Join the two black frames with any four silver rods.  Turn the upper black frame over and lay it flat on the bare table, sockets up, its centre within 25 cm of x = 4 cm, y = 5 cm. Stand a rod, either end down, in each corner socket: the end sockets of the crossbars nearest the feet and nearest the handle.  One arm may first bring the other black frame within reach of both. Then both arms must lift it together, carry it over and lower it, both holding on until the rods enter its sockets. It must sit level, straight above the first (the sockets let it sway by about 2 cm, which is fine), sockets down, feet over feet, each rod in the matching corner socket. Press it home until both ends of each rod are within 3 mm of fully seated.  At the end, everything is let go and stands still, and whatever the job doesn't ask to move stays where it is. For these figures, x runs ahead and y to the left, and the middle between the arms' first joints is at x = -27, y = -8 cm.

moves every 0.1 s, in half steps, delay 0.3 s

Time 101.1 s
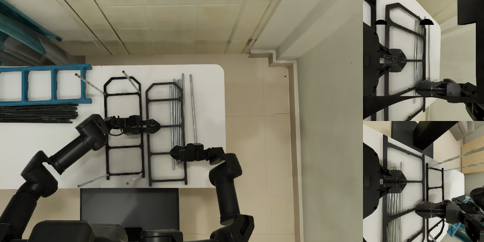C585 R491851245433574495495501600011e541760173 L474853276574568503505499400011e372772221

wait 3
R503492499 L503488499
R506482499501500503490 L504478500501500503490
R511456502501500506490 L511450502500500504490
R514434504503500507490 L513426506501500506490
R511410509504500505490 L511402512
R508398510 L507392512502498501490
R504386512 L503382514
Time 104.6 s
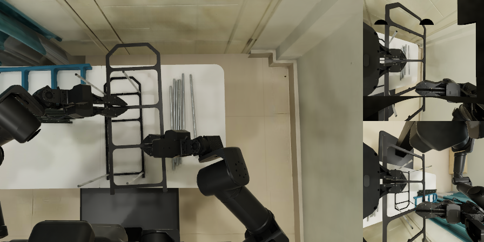C585 R468739253430571496495500600011e558709185 L451739285570571504505500400011e345723244

R428500497 L427500496
R429500495 L429500495
R438504496 L437504495
R449506498 L447506497
R459506497 L457508496
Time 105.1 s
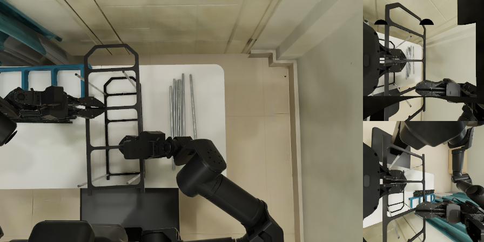C585 R449739252430571496495500600011e555697194 L433740284570571504505500400011e330723238

R471504498 L471506498
R484512499 L484512499
R492516502 L490516501
R494518501 L493518500
R494516501 L494516501
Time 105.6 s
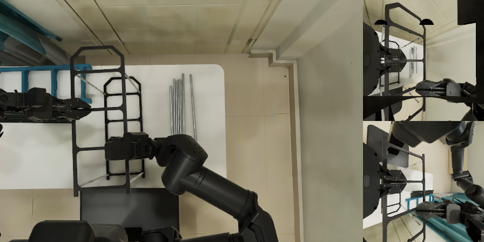C585 R440741252430572496494500600011e552690200 L423742283570571504505500400011e322724233

R496514500 L496514500
R497514501 L497514501
R499514502 L499514502
R500512500 L500512500
R500506500 L500506500
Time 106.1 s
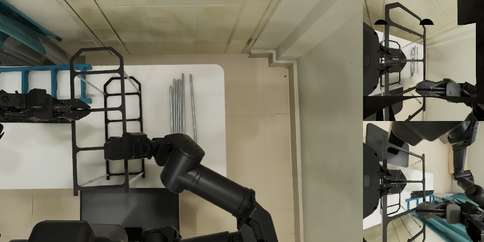C585 R439745252430572496494500600011e551691201 L422745283570571504505500400011e321726231

hold
hold
hold
R498502503 L498502503
R497504505 L498506503
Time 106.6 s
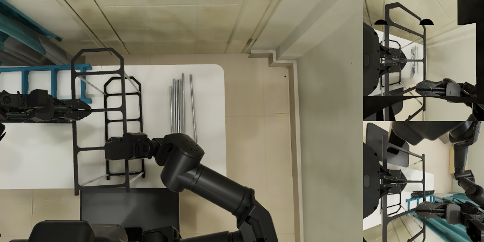C585 R439747252430572496494500600011e551691201 L422747283570571504505500400011e321727231

R498508503 L498512503
R501512503 L499514502
R500508500 L500510500
L500504500
hold
hold
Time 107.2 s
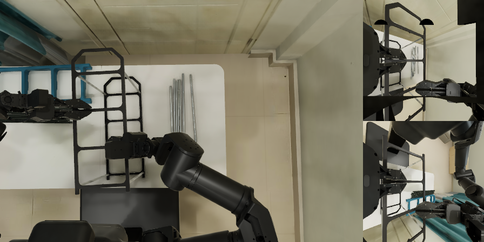C585 R439749252430572496494500600011e551692202 L422749284571571504505500400011e320728231

R499498502497500501490 L499502502498500499490
R501500503 L499504502
hold
hold
hold
hold
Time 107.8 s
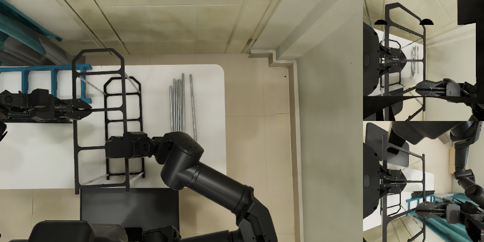C585 R439749252430572495494501600011e551692202 L422750284571570503505499400011e320728230

R500502500 L500504500
R500504500 L500506500
R500506500 L500508500
R500508500 L500508500
R500508500 L500510500
R500508500 L500510500
R500508500 L500508500
R500508500 L500508500
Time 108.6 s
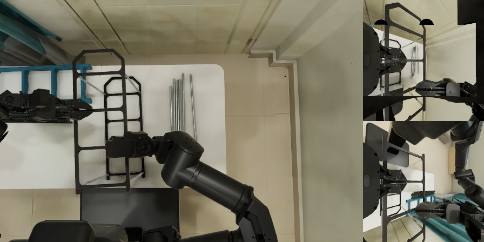C585 R439750252430571495494502600011e551692202 L422751284571570503505499400011e320729230

R500508500 L500508500
R500508500 L500510500
R500504500 L498506499
R500504500 L498506499
R501504498 L499506497
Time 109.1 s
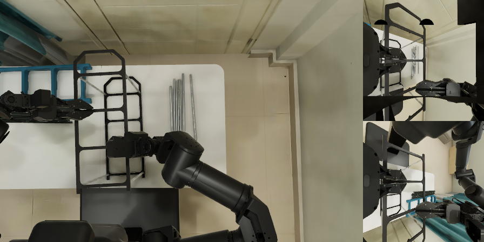C585 R439752253430571495494501600011e551693202 L422753284571570503505499400011e320730230

R501504498 L501504498
R501504498 L501504498
R501504498 L501506498
R501504498 L501504498
R500504500 L501504498
L501504498
R501504498 L501504498
R501504498 L501504498
R501504498 L501504498
R501502498498500499514 L499504497497500501514
L499502497
hold
R497494501500500500496 L502496501500502500495
R497494501500500500505 L502494501500502500505
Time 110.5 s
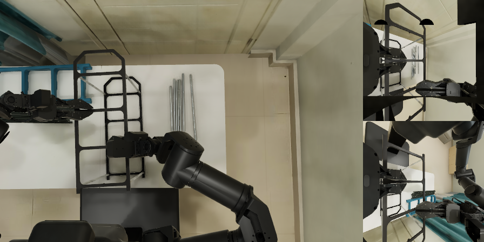C585 R439753252430572495494502600019e551693202 L422753284571571503505499400018e320730230

R499492502502500501506 L501494503501500498506
R505484503502500501508 L494486501501500498508
R510478504 L489480502
R520460506 L477460502
R532444506 L466446502
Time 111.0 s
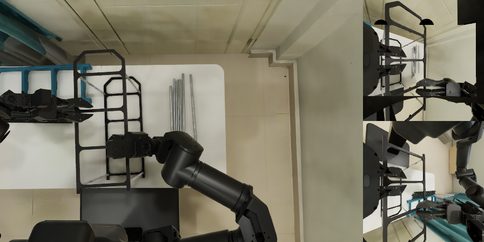C585 R440752252431572494494502600026e552693201 L422753283571571502504498400026e320729230

R537436509 L459438505
R536436511 L459440505
R525450509503502502505 L471454505502498501505
R516464508503502502505 L481468504502498501505
R508480503 L492482502
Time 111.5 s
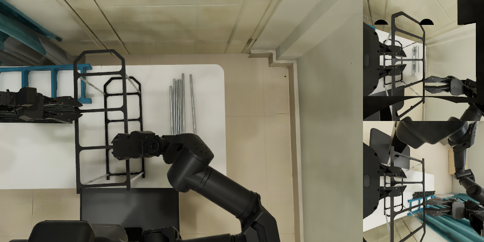C585 R448741252431572494494503600028e554694197 L414742283571570501504498400027e317724228

R502488504 L493492503
R499494502 L496496502
R499494502 L498498503
R499494502
R499494502
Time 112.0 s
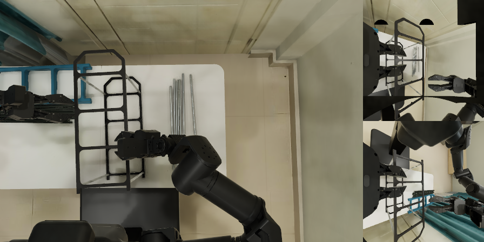C585 R450737253430571495495502600032e554694195 L412738283571571502505498400031e316721228

R499494502
hold
hold
hold
hold
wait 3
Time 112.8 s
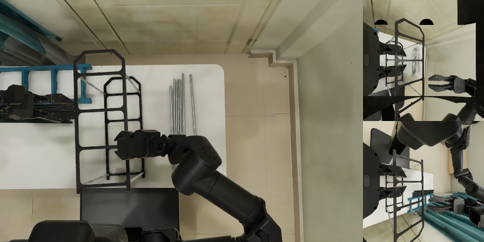C585 R450737253430571495495502600032e554694195 L412738284571571502505498400031e316721228

hold
hold
hold
hold
hold
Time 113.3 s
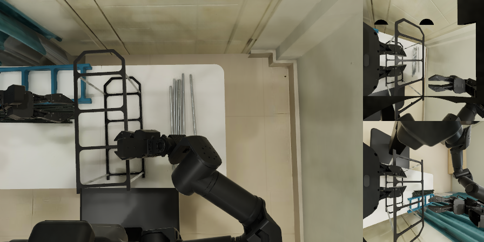C585 R450737253430571495495502600032e554694195 L412738284571571502505498400031e316721228

hold
hold
hold
hold
hold
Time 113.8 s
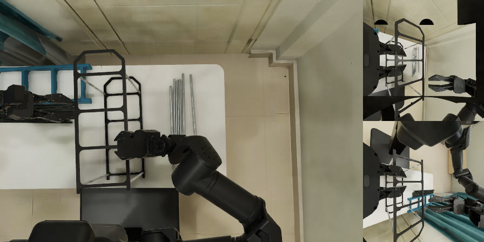C585 R450737253430571495495502600032e554694195 L412738284571571502505498400031e316721228

done
